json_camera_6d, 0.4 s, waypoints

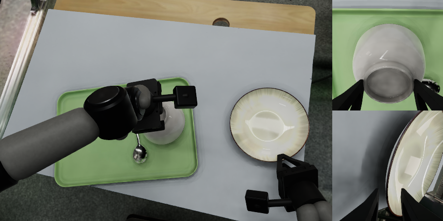R 261 117 633, -4 -47 88, -26 -84 -47, 25. L -25 9 654, 24 24 94, 9 96 -27, 57. Camera 717, -15 -27 -95
{"right": {"position": [0.261, 0.117, 0.633], "rotation": [-0.964, 0.251, 0.086, -0.262, -0.844, -0.467], "gripper": 0.025}, "left": {"position": [-0.025, 0.009, 0.654], "rotation": [0.966, -0.147, -0.214, 0.086, 0.959, -0.271], "gripper": 0.057}}

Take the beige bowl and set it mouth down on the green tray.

{"right": {"position": [0.262, 0.114, 0.645], "rotation": [-0.966, 0.246, 0.086, -0.257, -0.847, -0.465], "gripper": 0.026}, "left": {"position": [-0.015, 0.016, 0.668], "rotation": [0.983, -0.115, -0.141, 0.074, 0.960, -0.271], "gripper": 0.017}}
